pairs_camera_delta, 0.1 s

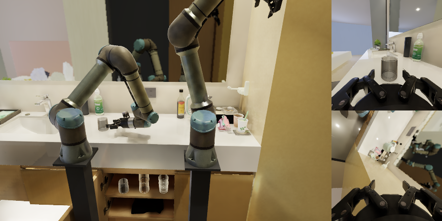R 478 -487 1031, 15 42 89, -52 -74 43, 88. L -411 96 1541, -94 5 35, 31 -33 89, 88. Camera 1156, 0 -94 -35

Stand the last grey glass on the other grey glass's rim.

R: position x=+0 y=+0 z=+0 rotation rx=+0.0 ry=+0.0 rz=-0.1 | L: position x=-5 y=+1 z=+2 rotation rx=+0.0 ry=-0.3 rz=-0.1
